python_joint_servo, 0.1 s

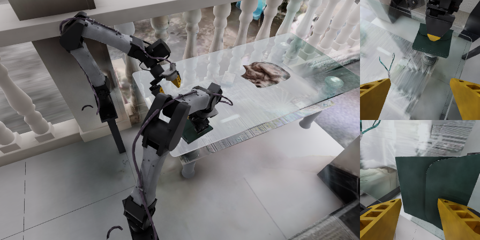R joints 34 121 92 -49 -19 24, 340 -15 50, -3 39 -92, 19 -90 -38, 56. L joints -14 79 47 -24 31 36, 303 148 120, 35 -61 -71, -87 -50 0, 93. Camera 39 -555 791, 26 59 -76, 92 -40 0
right.servo_j([0.586, 2.116, 1.608, -0.861, -0.334, 0.424])
right.gripper.move(0.056)
left.servo_j([-0.246, 1.370, 0.826, -0.421, 0.543, 0.636])
left.gripper.move(0.093)

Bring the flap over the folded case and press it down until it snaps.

right.servo_j([0.588, 2.096, 1.647, -0.939, -0.293, 0.428])
left.gripper.move(0.094)
